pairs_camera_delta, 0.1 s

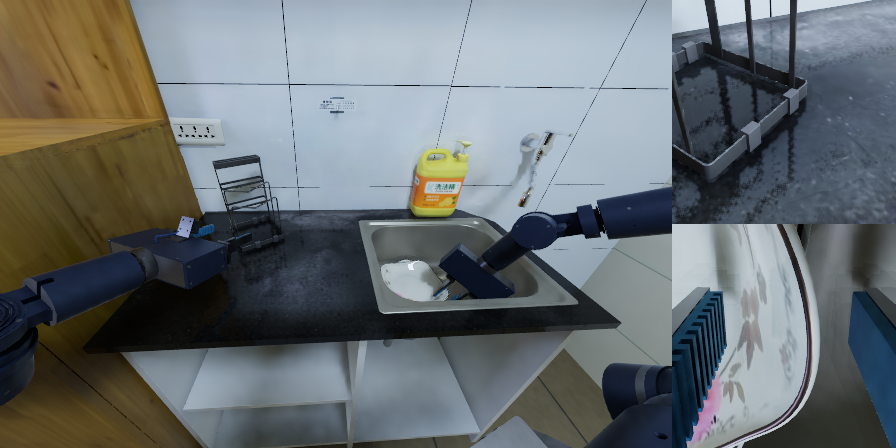R 314 216 674, -42 70 58, 73 64 -24, 35. L -230 20 483, 32 -24 92, 94 18 -28, 92. Base. Head -23 31. Camera 572, 1 -85 -52

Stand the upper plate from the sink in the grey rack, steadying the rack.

R: position x=+0 y=+0 z=+0 grip=-7 | L: position x=+0 y=+0 z=+0 rotation rx=+0.0 ry=+0.0 rz=-0.1 | base forward=+0 left=+0 turn_left=+0.0 | head pan=+0.1 tilt=+0.0
